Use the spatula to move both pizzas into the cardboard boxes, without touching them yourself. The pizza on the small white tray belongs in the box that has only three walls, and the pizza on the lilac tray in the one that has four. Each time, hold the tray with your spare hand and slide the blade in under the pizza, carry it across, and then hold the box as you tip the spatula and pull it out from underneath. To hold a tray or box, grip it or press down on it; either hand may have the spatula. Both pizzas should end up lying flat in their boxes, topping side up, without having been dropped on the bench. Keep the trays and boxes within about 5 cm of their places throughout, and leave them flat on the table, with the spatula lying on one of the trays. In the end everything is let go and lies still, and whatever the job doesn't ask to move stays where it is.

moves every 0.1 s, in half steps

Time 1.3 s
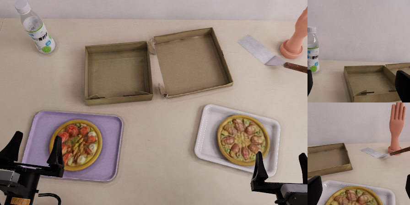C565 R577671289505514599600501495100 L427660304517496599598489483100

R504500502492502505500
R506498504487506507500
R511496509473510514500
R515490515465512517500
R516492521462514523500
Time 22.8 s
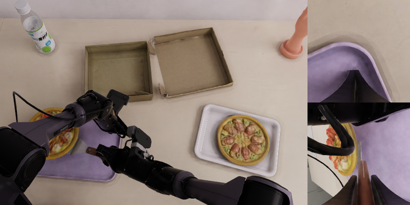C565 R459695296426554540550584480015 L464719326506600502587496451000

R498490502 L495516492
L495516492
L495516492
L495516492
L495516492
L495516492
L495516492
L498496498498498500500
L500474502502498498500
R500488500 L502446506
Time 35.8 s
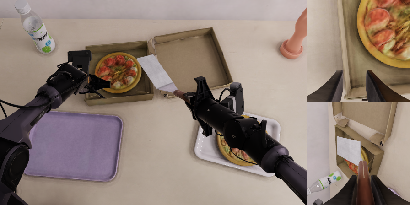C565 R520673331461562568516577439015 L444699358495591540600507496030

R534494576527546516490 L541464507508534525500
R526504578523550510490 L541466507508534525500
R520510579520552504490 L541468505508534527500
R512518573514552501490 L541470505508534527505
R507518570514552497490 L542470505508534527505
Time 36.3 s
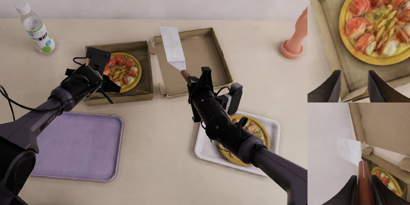C565 R523676346483550585490585448015 L452694359491588546593524474035

R510530551507552491490 L543468507508532527506
R515542537503552488490 L544466505510532527500
R520558521497546484490 L542466505510528525500
R521568510492540481490 L538466503510526523500
R519568509490526481490 L532468503510522521500
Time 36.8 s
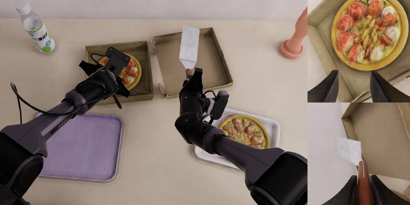C565 R524687352514552585481585451015 L461689360488584553581540457039

R517562511490514481490 L528470502510520519500
R513552513493506485490 L524474502507516515505
R509544513495502486490 L522476502507514513505
R511534513495502488490 L520476502507512511500
R511530513497502488490 L518478503507510511500
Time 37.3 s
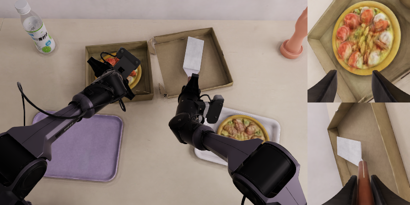C565 R525697352521556580485583446015 L465686360487581558572548450043

R511524513497502490490 L516478501507508511500
R513522513497502490490 L516478501505508510500
R513514513499502492490 L510480501505506508500
R511512511499502492490 L510480501505506508500
R511514511499502492490 L512480501507506508500
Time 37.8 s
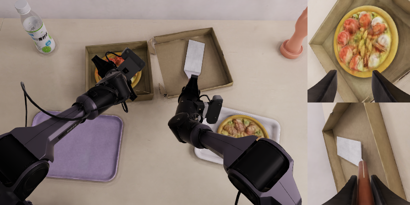C565 R526701353522557579486582444015 L468685360486579560568552447043

R511512509499500492490 L510482501504504506500
R511514509499502492490 L510482501504504506500
R513516511499502492490 L510482501504504506500
R511514511499500492490 L510482501504504506500
R511512509500500494490 L506484502504502504500
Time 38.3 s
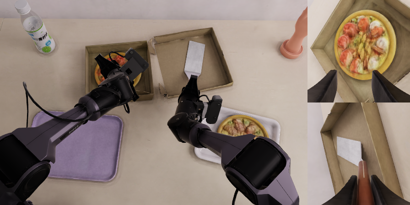C565 R526702353523557579487582444015 L469684361487578561565554446043

R511510507500500494490 L504484502
R511510507500500494490 L502486502
R511510507 L502486502
R509512507 L502486502
R508510505 L502488500
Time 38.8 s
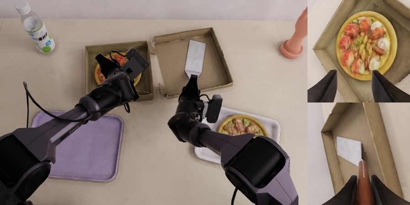C565 R526702354523557579488582444015 L470683361486577562564555446043

R506508504 L502492500
R504508502 L502496500
R504506500
R502506498
R502506498
R502504498
R502504498
R502504498
R502504498
R502504498
R502504498
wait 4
R502502500498500500523
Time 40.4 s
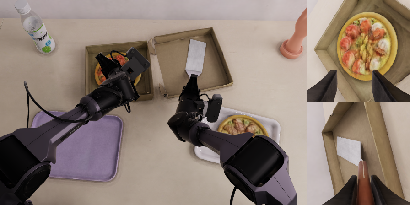C565 R527703355524556579489583445018 L470682361486577562564555447043

R502502500498500500523
R500502498498500500517
R492492499
R490490501
R490492501
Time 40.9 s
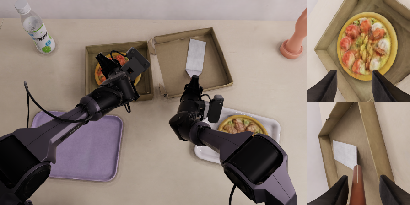C565 R529705354526558578490581443037 L470682361486577562564555447043

R490492501
R487480485504494506500
R483466467505490508500
R484454449505484512500
R479446439505480514500
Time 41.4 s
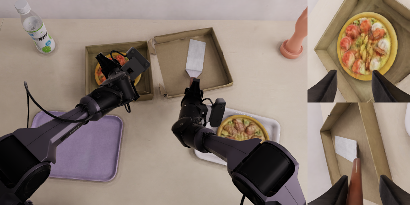C565 R527700348519558579489581443037 L470682361486577562564555447043

R479444435505478516500
R479444435505478516500
R477440462505470510500
R475438488504462506500
R476436506506454498500
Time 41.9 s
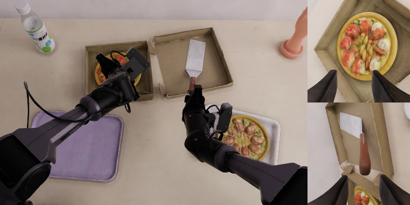C565 R522688339498557582494582443037 L470682361486577562564555447043

R483436513505450492500
R491440513507450485500
R495444510507452483500
R499454508506452479500
R501460508506454475500
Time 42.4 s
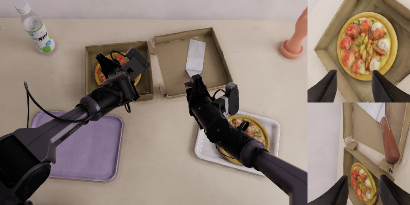C565 R522680339475557578521582446037 L470682361486577562564555447043

R505468510506456473495
R509474513504458472495
R517484515502460470495 L516500497500506506500
R521494516500460468500 L532502494501512510500
R529504516495462466494 L555506488503520516500
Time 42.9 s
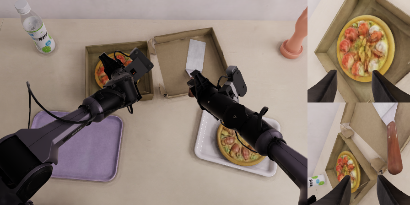C565 R526678341465564569550574456029 L473682360486576564561557445043

R535514515493464464495 L569512483504526520500
R547524510489466463494 L575512478504528522500
R555528508489466463495 L575512478504528522500
R565530505487468463493 L572510476506526522500
R570530503485468463495 L572510474506526522500
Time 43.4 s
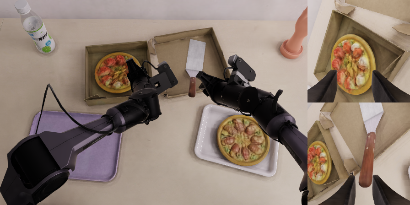C565 R537683341467578554576556466019 L490683355490572569542566438043

R578530500483470463494 L570510470506526522500
R582528496481472463500 L570510468508526521500
R586526491479474466495 L568508467508526521500
R587522489479478468500 L569508464510526521500
R589520487480480469500 L567508463510524521500
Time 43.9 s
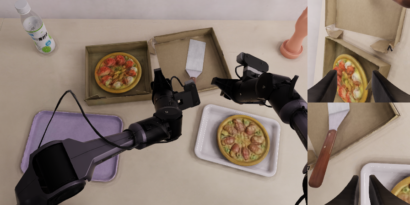C565 R554688339478591536592532476012 L505684348494567574521574436043

R589518485480482471500 L565508461510524521500
R589514483478484474500 L561508461510522519500
R587512479478486476500 L557508461509522517500
R579510480480488477495 L550506466509518515500
R571508482482490481495 L542506471507516513500
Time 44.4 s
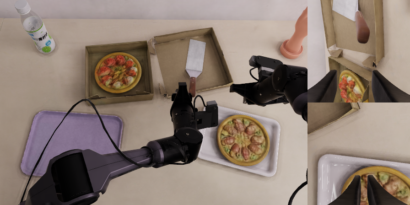C565 R570690334489597521597515483008 L518685340499562579504579438043

R559504485485492485500 L532506475507512511500
R551502488487494487500 L527506480507510511500
R543500491491496489500 L523508486505510510500
R538500493491496491500 L519510492505508510500
R532500496493498492500 L514514501505506508500
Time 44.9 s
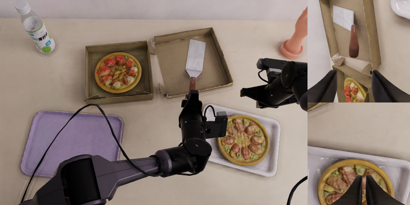C565 R579690331497599512599505488004 L524686336503558581495581442043

R528500496493498492500 L512514505502506506500
R522500498496500494500 L506512506502504506500
R520498500496500496496 L505512510
R522498500496500496500 L505512512
R518498501 L503512512
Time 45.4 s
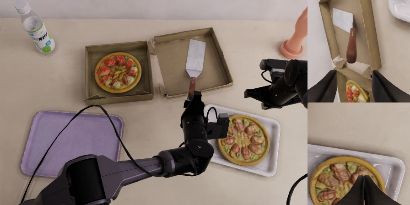C565 R582690330499600509599502489000 L526688337502557582492582443043

R520500498498500496500 L501512514
R522500498498500494500 L499512518
R518500501 L499510516
R514500501 L499508514
R510498503 L499506510
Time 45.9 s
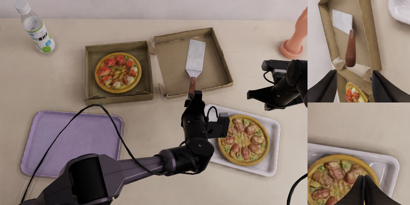C565 R585690329501600507599500490000 L526689338503557582492582443043

R508498505 L499506508
R508500503 L499506508
R508500505 L497506508
R506500504 L498506506
R504498504 L498504504
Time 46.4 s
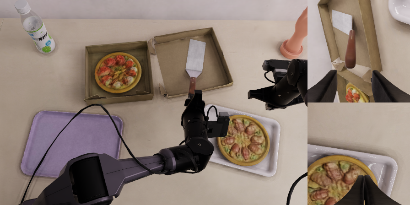C565 R585690329501600507599499490000 L526689338503557582491582443043

hold
hold
hold
hold
L501506518500498502500
L505512536498494502500
